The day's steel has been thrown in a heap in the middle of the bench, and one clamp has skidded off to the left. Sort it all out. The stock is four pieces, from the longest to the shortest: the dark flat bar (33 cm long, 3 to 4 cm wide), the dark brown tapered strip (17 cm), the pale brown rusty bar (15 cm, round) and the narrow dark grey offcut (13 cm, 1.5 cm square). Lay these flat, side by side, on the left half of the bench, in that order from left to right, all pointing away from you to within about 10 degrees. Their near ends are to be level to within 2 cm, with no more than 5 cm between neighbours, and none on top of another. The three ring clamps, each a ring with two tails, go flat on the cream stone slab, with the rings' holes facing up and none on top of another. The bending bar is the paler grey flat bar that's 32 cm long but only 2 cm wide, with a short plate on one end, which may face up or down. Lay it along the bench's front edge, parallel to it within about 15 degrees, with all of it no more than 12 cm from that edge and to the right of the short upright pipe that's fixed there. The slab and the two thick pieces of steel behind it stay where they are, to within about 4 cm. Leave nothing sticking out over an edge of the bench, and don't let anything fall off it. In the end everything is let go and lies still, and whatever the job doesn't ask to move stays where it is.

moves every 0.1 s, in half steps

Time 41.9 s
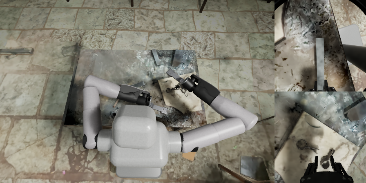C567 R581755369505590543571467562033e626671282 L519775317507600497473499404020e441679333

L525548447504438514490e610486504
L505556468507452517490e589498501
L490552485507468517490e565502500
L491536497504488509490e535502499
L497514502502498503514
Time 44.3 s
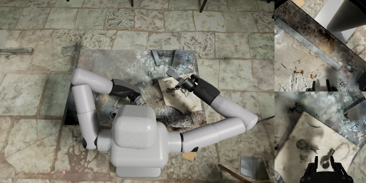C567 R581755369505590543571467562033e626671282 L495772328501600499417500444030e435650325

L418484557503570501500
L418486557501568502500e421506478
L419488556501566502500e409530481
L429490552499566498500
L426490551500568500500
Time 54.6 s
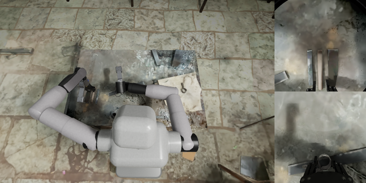C567 R468771376491589545599504511037e551703326 L408770361500600500400500508028e385671294

R592492487503500498490
R622490489506502494490
R632490485509502492490
R639492490513504487490 L511500502500490500500
R639494490515504486490 L522500505500482500500
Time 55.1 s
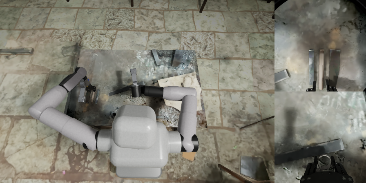C567 R501768373498585552599496510037e580700323 L409770362500600500400500503028e386671295

R637494489511504488490e601460472 L545498506500464500500
R640496487510504489490e600454463 L563496509500448500500
R639492485507504493490 L577494512499440503507e515504526
R639494478502502496490 L587496512498432501507e517514530
R639496471498500501490 L599500509499430498508
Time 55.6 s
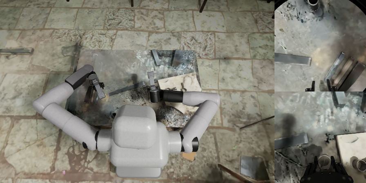C567 R532767369504582557599489508037e605693312 L426769365500600501411500454033e390669301

R638498467495502503490 L594500512498432501505
R641500463491502508490 L596498511497432499506
R637498460489500512490 L596498511500430500505
R638500459488502510490 L596498511500430500506
R631502462489502512490 L598498510499432498500
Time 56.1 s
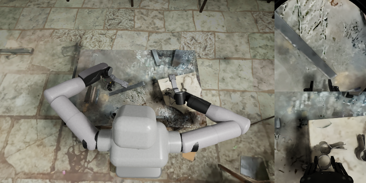C567 R567767358493587549599500513037e628684277 L452768369500600500467500406043e401670314

R597520472491502508490 L596498511499432498506
R570538483495504503490 L597498513500430500505
R528548489 L590498513500436500506
R512550492 L583500510499442498500
R499536496 L559502506498460497500
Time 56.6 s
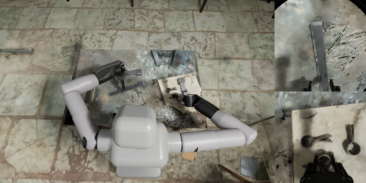C567 R579776355492588547599503511037e630683267 L473767373499600501525501403051e413677324

R498524497 L543502500498476497500
R497510499500500500514 L519502500499488498500
R498506497498500501512 L497496507
R498504497498500501508 L498500504
hold
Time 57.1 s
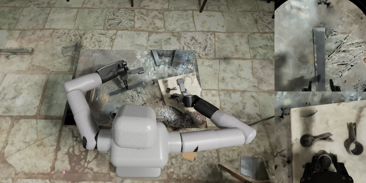C567 R579778355491588546599504511047e630684267 L477767373500600500533500406051e417677326

hold
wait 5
R502488499 L500518500
R501476497 L500536500
R502450499 L501554497
R503432501 L501564497
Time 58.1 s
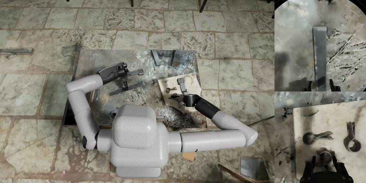C567 R579772353491589544599504512047e630683265 L477775373500600500533500406051e418681326

R503440505 L501556497e513514506
R503456508 L501542497e514502507
R502478503 L497524502
R503488505 L498514501
R502496503 L500508500500500500471
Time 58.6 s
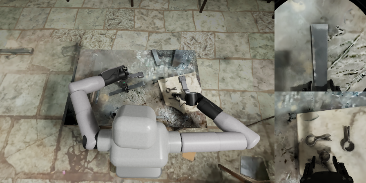C567 R579765354491589545599504512047e631682262 L477783373500600500533500406046e420683327

R502496503 L500502500500500500471e511482505
R501496502 L498502501500500500482e511476505
R501496502 L497502499501500502487
R501496502 L497502499501500502487
L499502498500500500487
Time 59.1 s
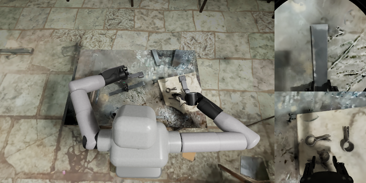C567 R579765354491588546599504512047e631682262 L477784373500600500533500406037e421680328

L499484498e507468503
L499466498e506454501
L499450506
L503444512
L503464508
